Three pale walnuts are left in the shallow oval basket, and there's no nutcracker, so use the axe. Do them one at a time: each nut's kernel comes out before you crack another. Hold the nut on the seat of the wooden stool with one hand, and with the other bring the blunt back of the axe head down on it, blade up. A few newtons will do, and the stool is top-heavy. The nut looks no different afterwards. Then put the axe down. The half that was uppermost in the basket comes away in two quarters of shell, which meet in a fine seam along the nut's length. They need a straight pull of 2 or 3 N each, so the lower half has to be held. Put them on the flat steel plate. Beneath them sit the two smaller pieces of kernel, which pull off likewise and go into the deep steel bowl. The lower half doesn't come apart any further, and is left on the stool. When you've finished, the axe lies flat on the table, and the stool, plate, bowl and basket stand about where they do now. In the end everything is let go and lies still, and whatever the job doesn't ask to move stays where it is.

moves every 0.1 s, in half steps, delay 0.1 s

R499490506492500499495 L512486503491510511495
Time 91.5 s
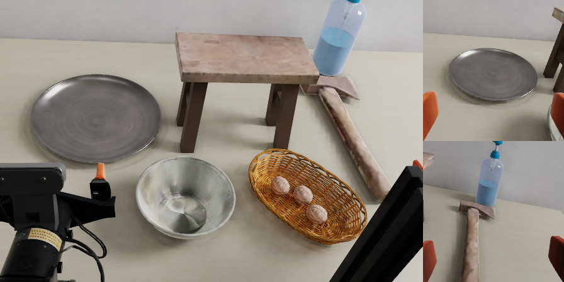C545 R613628380488514598596477515100 L466635361496522597599490506100

R499480512486502500495 L523472507481520522495
R497464526476502501490 L542452517471534539490
R496454536470502501490 L556442524466546550490
R492456549466502500490 L566444536465554556490
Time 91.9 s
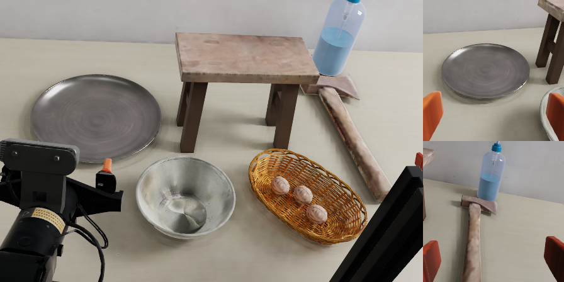C545 R613624383488525596596480518088 L472628363507535594599506490087

R491462559464502500490 L572450540465558558490
R488474569464504502490 L577462547469562557490
R487480575464504502490 L583468550470566555490
R487492583464504502490 L595478553472572549490
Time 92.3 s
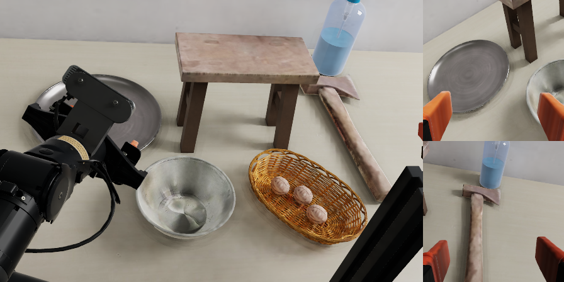C545 R611619393489545589597484519073 L484620371521555580583533455073

R486498589464502500494 L601486554475572545490
R481512596462502502500 L609500553477574542490
R483522599464502502500 L613510549477576540490
R485536599464502502500 L620522546480578536490
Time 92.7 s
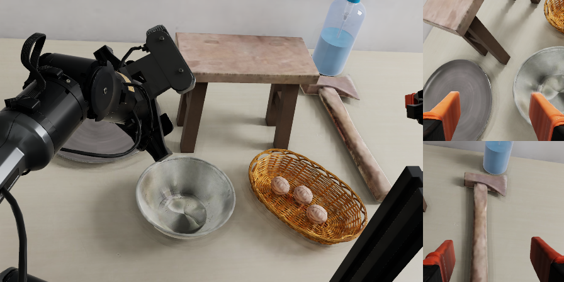C545 R607620409490563577597489522067 L500618382534572561547543423057

R485544597464502502500 L624530540482580534490
R485556593466502500500 L629544533482582530490
R486562591468504500500 L630552525485582528494
R486570585470504501500 L631564513485584524500
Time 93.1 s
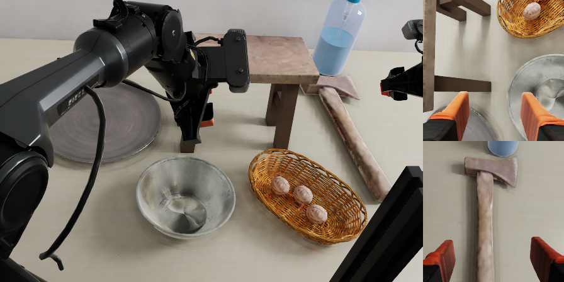C545 R604630425490577563597494523067 L521625390540584536500539408044

R485576579470504503500 L632572505485586522500
R485590575469504505500 L633586495484586518500
R486602573467504504500 L632596487484586516500
R491590557473504503500 L610590486485570512500
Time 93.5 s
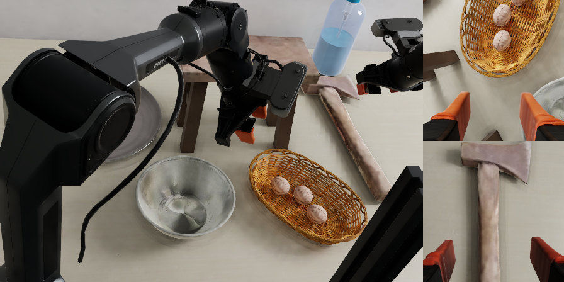C545 R601645438490587548598499522067 L543638392540591510453530417044

R495572540482502502500 L588578490485552508500
R500546520490500501500 L559558497487530507500
R503532512 L542544507489514505500
R503520506 L529532507492506503500
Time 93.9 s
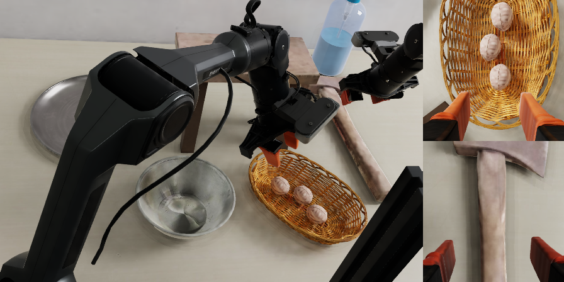C545 R600655441490591540598502522067 L555649393537593497435524428044

R503516506 L522524504494504503500
R505510509 L512514497494502501500
R505506507 L507506493
R506504505 L503502490
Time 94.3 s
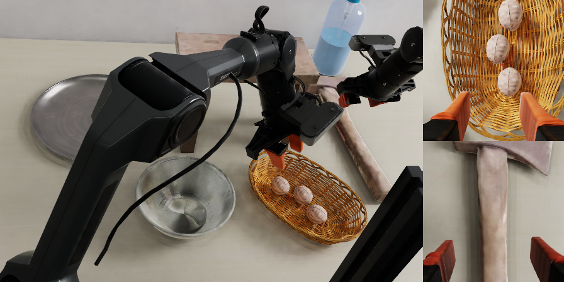C545 R600657442490591540598502522067 L557653395536593495434522429044

R506502505 L503500490
R506502505 L503502490
R506502505 L503502490
R506502505 L503502490
R506502505 L503502488
R504502502 L503502488
L501502490
L501502490
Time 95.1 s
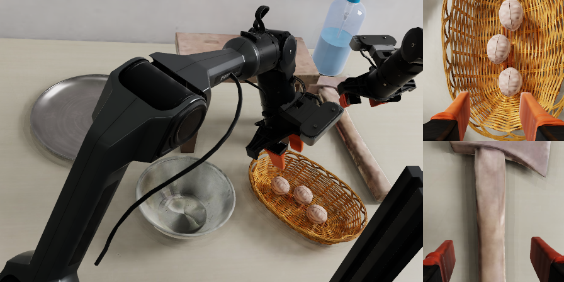C545 R600657442490591540598502522067 L558653395536593495434522429044

L501502490
L503502488
L502522484492504503500
L502542482491508507500
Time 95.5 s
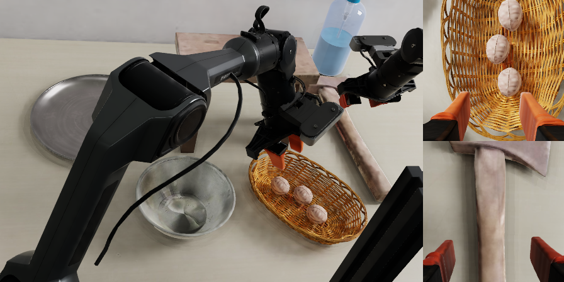C545 R600658442490591540598502522067 L557653395536593495433521429044

L502564480487510511500
L501580478485512512500
L500574484487508511500
L501564490489506509500
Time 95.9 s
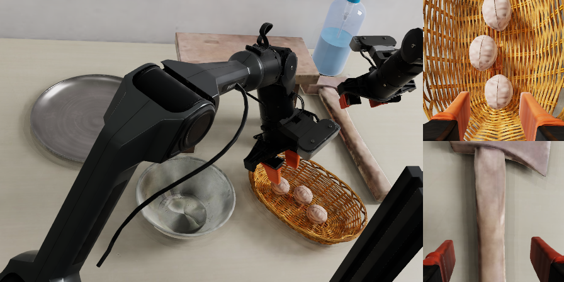C545 R600658442490591540598502522067 L557665393530595486429512430044

L503544494491504505500
L504532496494502503500
L503520494
L505514494
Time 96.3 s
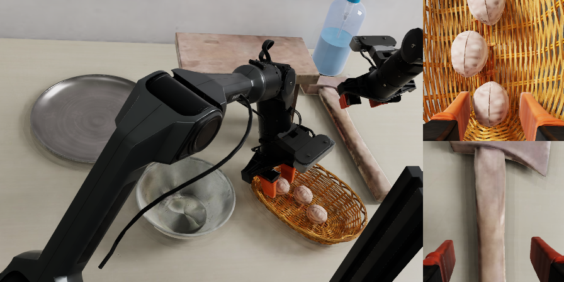C545 R600658442490591540598502522067 L557672392527595483429508430044

L505508494
L504504496
L504502496
L504500496
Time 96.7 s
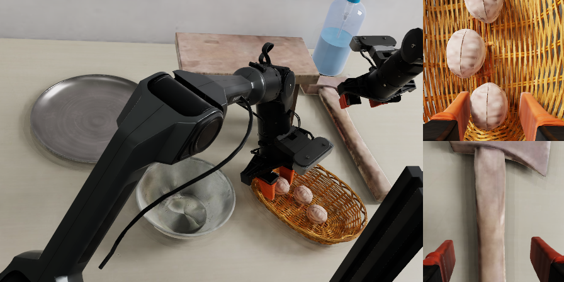C545 R600658442490591540598502522067 L557673392527595483428507430044

L504500496
L504500496
L504500496
L504500496
L502500496
L502500498
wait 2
L502500504
L501500508
L501500510
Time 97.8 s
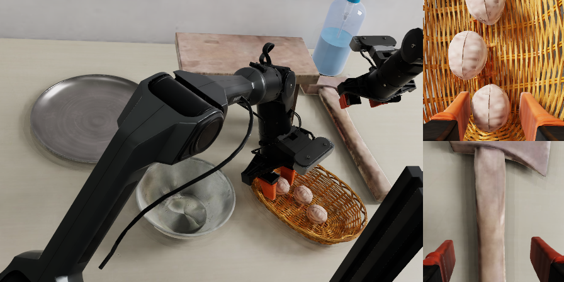C545 R600658442490591540598502522067 L558673393527595483428508431044

L499500508
L495500506
L494500501
L492500497
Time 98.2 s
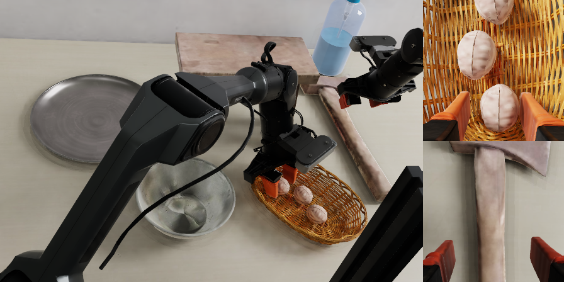C545 R600658442490591540598502522067 L559673394527595483428508431044

L491500495
L491500495
L493500495
L494498497
L494496497
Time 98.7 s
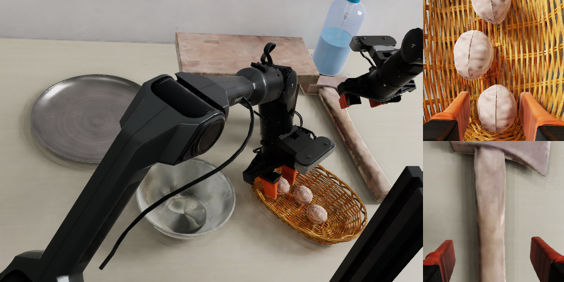C545 R600658442490591540598502522067 L559673393527595482428508431044

L494496497
L494498497
L494498497
L494498497
L494496497
L494496497
L496496500
L496494500
L496494500
L496494500500500500495
L496494500500500500495
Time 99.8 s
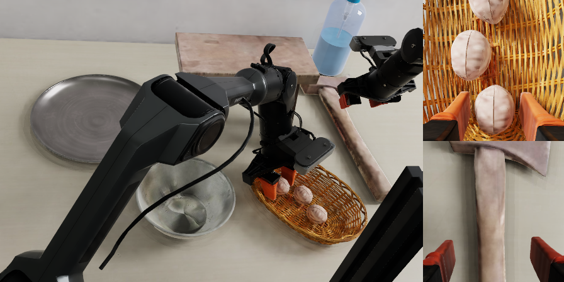C545 R600658442490591540598502522067 L558673393527595482428507431043

L496494500500500500490
L496494500500500500490
L496494500500500500490
L496496500500500500490
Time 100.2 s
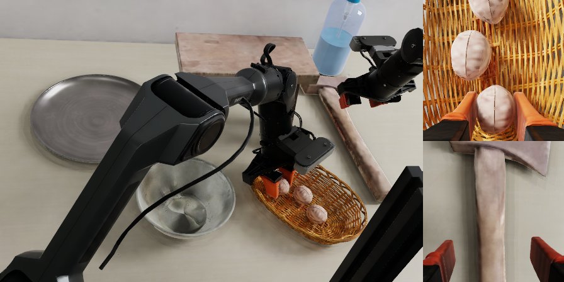C545 R600658442490591540598502522067 L558673393527595482428507431031

L496496502500500500490
L498498502500500500495
L498498502500498500495
L497472494502500496495
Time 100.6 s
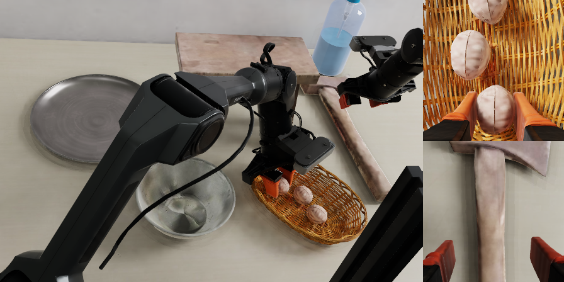C545 R600658442490591540598502522067 L558673393527595482428507431031

L497444488507500493505
L500420486511494489500
L501410488516490486500
L500418500518474486500
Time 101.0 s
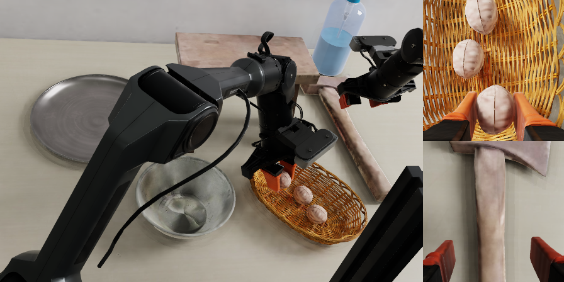C545 R600658442490591540598502522067 L557662390531594486429513431031

L498426514518458486500
L494438532518436484500
L489444545520424482500
L484448553521418478500
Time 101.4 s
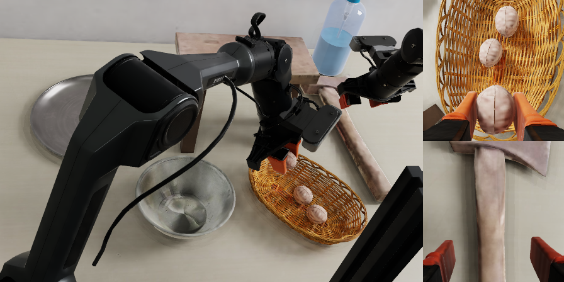C545 R600658442490591540598502522067 L555650393539592505453525415031

L482448554519418474500
L480444548518422466500
L481438546517424460500
L479430540515430453500
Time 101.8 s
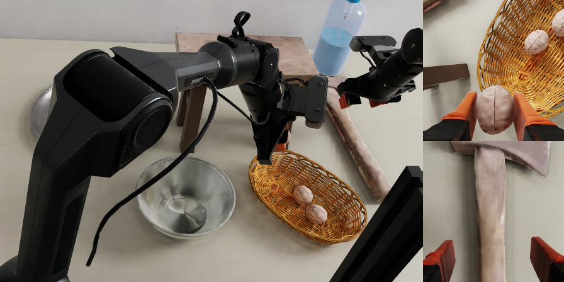C545 R600658442490591540598502522067 L550642399544584532499536407031

L480424536516432447500
L481418526515438441500
L482414520513442437500
L478408514512448431500
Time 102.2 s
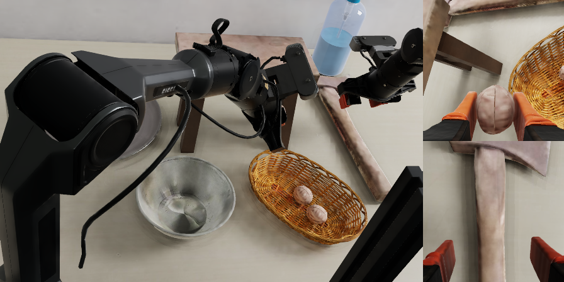C545 R600658442490591540598502522067 L546631403550567554543535417031

L473406511511452425500
R499514506 L474414515510460429500
R499528510500502500500 L473422523510464433500
R496546516500504500500 L475442541508468445500
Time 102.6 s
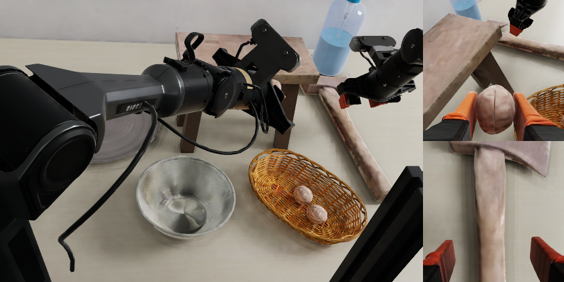C545 R600659443490591540598502521067 L542620404555546570571517432031

R496556518 L476456554507474455500
R494560519500504500500 L479478574507478473500
R494558521 L486498591506482485500
R492548519 L492514604505484493500
